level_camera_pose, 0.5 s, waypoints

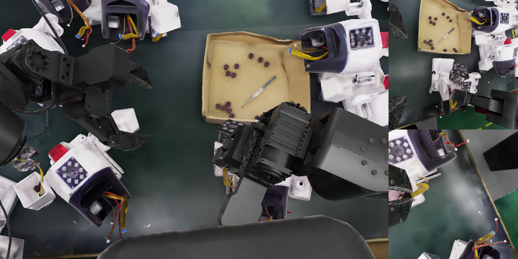R 63 739 63, -19 98 -5, -90 -16 41, 9. L -72 679 149, 62 78 -6, -2 -5 -100, 84. Camera 979, 0 98 18, 100 0 0
R516685266481598495410484541009 L482670287562578494498495400084

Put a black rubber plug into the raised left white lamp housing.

R516685266480598495410484541024 L482670287562578495498495400084
